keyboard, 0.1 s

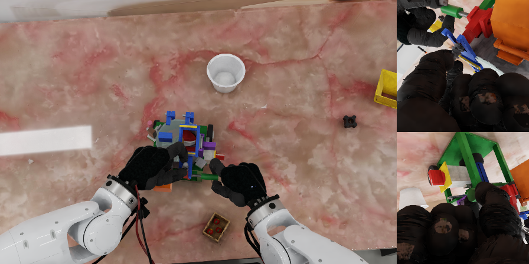R 31 1081 290, -84 53 15, -8 15 -98, 11, tips 18 -133 194, 12 -158 193, 8 -122 129, 21 -120 123, 32 -118 111. L -25 1018 300, 96 28 2, -4 8 100, 7, tips 1 132 184, -4 156 186, -1 122 126, 9 123 120, 18 125 100. Camera 1214, 0 94 35, 100 0 0

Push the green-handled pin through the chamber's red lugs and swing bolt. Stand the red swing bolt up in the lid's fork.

R> d1 f1 x8 L> d1 s1 x7
